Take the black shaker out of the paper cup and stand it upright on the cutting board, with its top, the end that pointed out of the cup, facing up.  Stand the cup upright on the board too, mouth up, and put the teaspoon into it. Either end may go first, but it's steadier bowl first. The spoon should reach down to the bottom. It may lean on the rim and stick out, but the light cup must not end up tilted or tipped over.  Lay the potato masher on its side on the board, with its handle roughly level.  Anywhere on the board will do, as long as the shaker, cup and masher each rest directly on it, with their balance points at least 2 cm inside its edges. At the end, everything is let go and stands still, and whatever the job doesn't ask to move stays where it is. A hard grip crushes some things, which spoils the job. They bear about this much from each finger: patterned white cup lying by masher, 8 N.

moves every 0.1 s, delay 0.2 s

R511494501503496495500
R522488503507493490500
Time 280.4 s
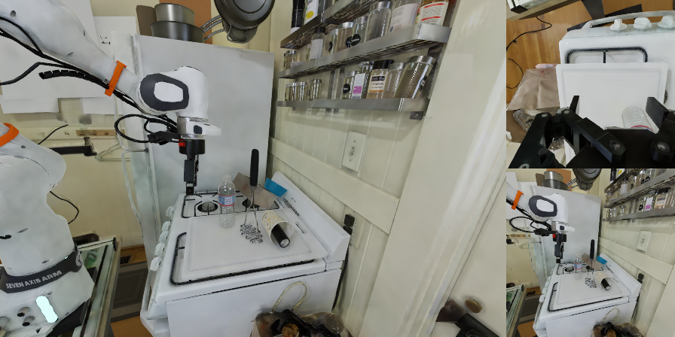C518 R455568387498599484481515597087e359463337

R541478505513486481500
R554469503517481474500
R561463501520477469500
R562460501521476467500
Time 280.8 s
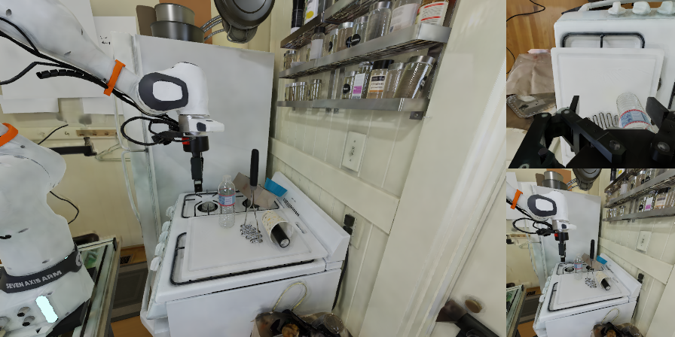C518 R463565389509599493475509596087e358463336

R560460502521475466500
R558461504521475467500
R548467505519479472500
R541473505516482477500
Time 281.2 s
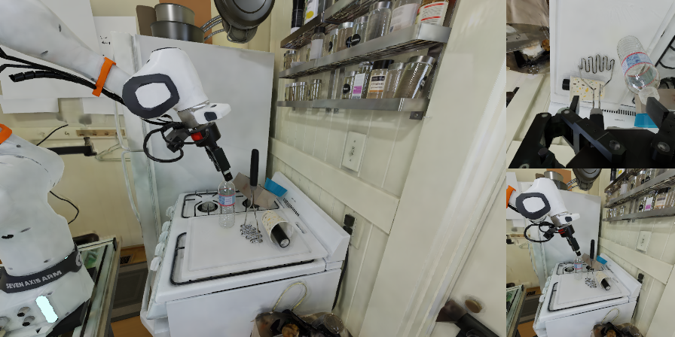C518 R484553390539590519455501589087e356465329

R525483504510488485500
R514491504505493491500
R506495503502497495500
R504497502501498497500
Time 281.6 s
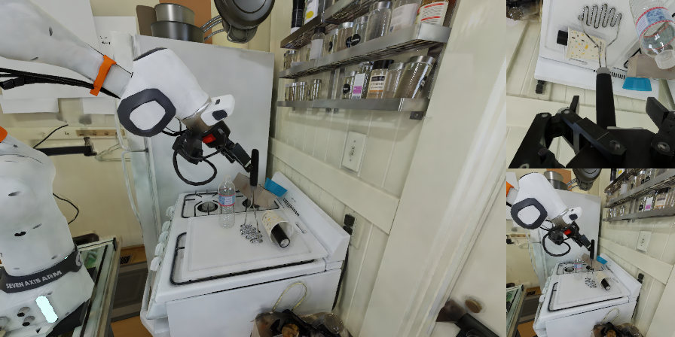C518 R495546391552576540441499581087e362465319

R503498501
R503498500
R503499499
R502500499
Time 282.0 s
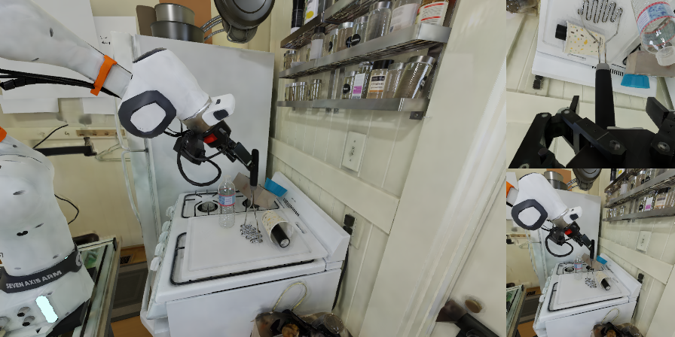C518 R496545392553574541439499579087e363465318

hold
hold
hold
hold
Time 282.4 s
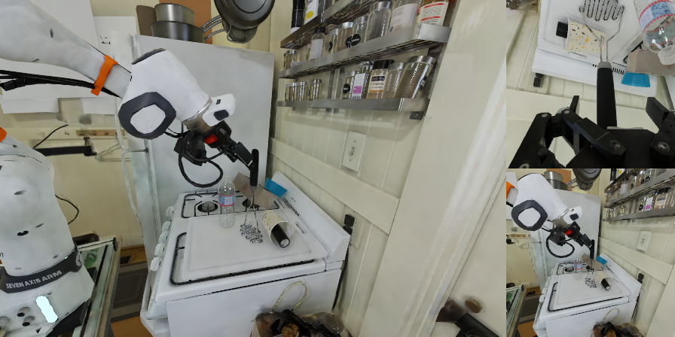C518 R496545392554573542439500579087e363465317

R505506503500500500475
R510512505500499500475
R515519508500499500478
R520524510499498500487
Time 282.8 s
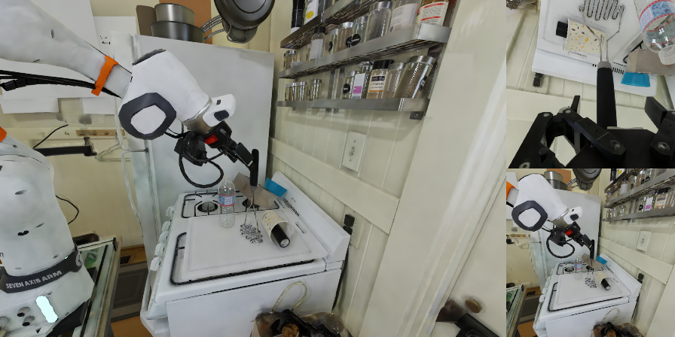C518 R497545392554573542439500579080e365465318

R521523511
R521520512
R517512509
R513504506
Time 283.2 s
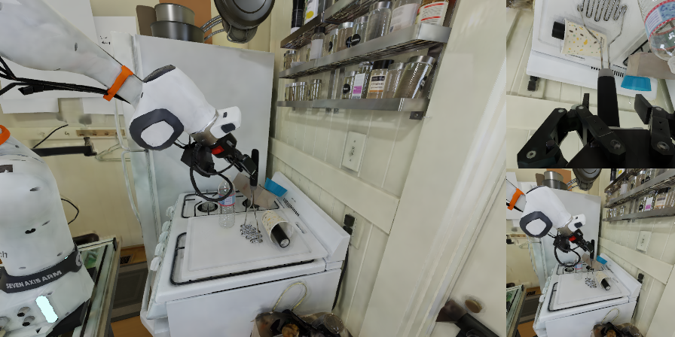C518 R500552395553573544437499578062e373464319

R509499503
R507496502
R505495501500500500460
R504496501500500500460
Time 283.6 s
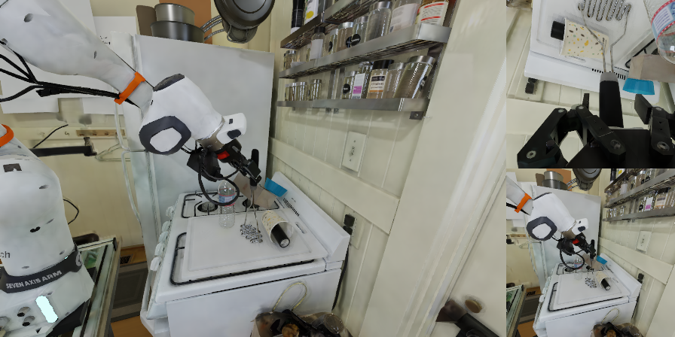C518 R503556396553573543437500578062e379463322

R503497501500500500460
R502499501500500501460
R501500501500500501460
R500501501500500501469
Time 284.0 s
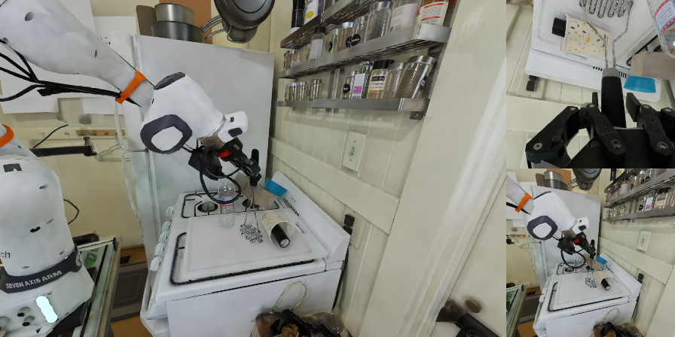C518 R504554396553573543437500578036e379463322

R499501500500500501474
R499501500500500501474
R499501500500500501474
hold
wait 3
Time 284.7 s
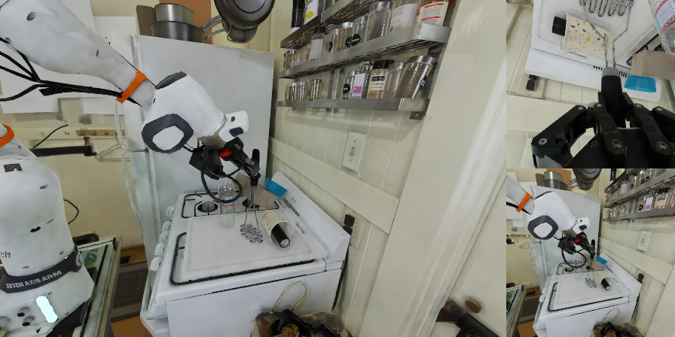C518 R504554396553573543437500578026e379462322

R498497491
R498493483
R487485476494496500490
R476478470489492500490
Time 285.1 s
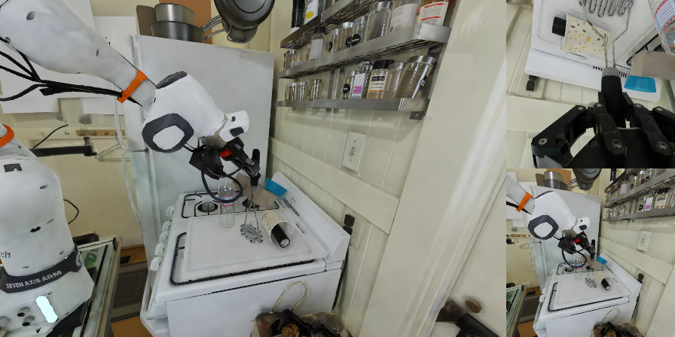C518 R504554396553573543437500578026e378463322

R459476471480485499490
R447475475473480497490
R441482481469477496490
R439491483467475496490
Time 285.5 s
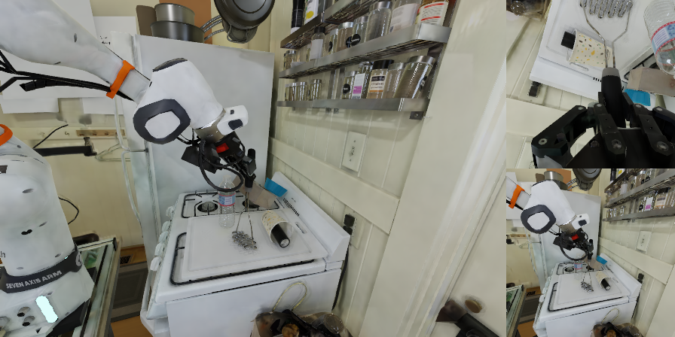C518 R498552389546581537430507571026e370464320

R443504486466475496490
R448512487466475495490
R455519490465474495490
R460524492465474495490
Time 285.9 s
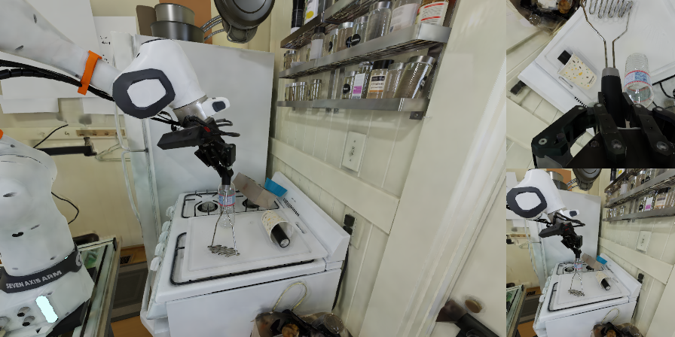C518 R481552387537591519415525545026e355467318

R466529496465474496490
R470532500465474496490
R475537506465474496490
R479541511464474497490
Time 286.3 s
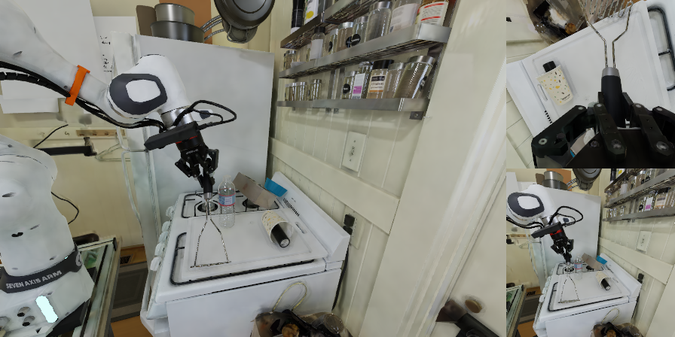C518 R467561386535593496407536510026e352468320

R484545516464473497490
R489547520464474498490
R494549526465474498490
R497550531465475499490
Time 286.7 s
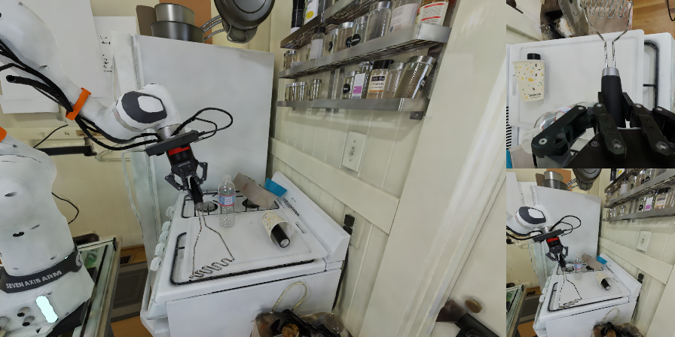C518 R459573388541587474410533472026e357465329

R502552538466476499490
R506554543467477499490
R508551542472480499490
R509546539478484500490
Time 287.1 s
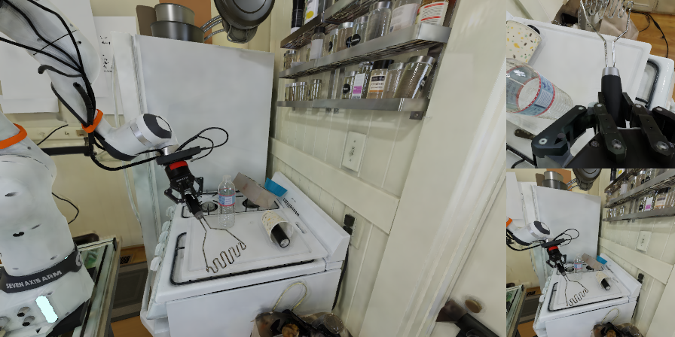C518 R455587394551574455422517439026e373461347

R508532529487490499490
R508517520494495498490
R507504513498497497490
R506495509500498496490
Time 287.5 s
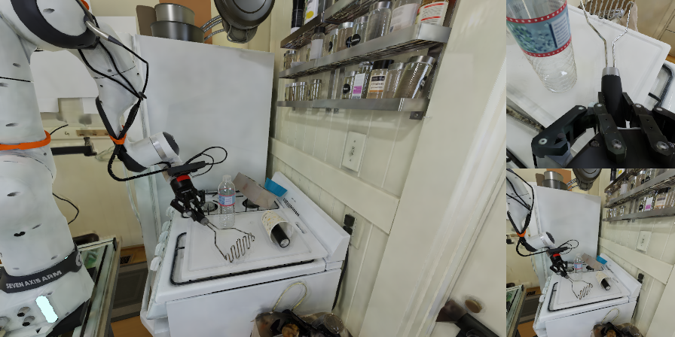C518 R456601402556564448433499426026e393464365

R505492507501498496490
R504492506501498496490
R502494504502498496490
R501496502501499497490
